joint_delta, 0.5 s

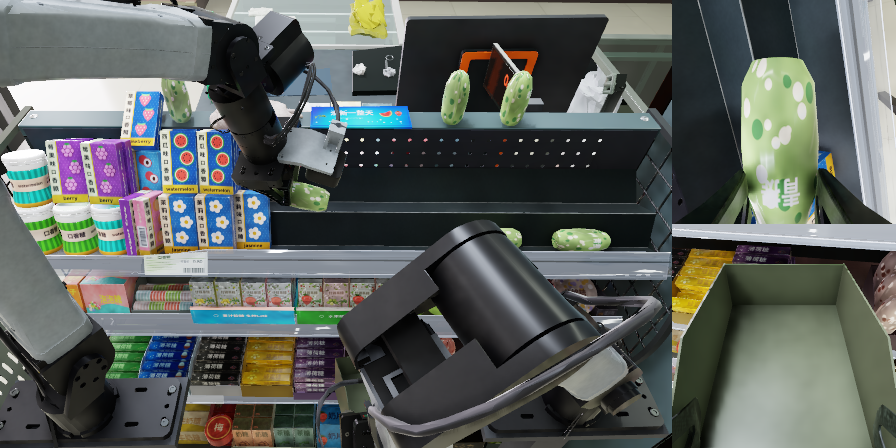R joints 113 131 32 -2 46 111, 41 -68 -112, 71 16 -69, 15 -99 -8, 84. L joints -38 91 69 -50 3 66, 266 57 123, 20 -23 -95, -94 23 -25, 34. Camera -232 2 566, 69 -2 -72, -2 -100 1

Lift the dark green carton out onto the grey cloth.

R480339526265503499496 L511463535463528560495
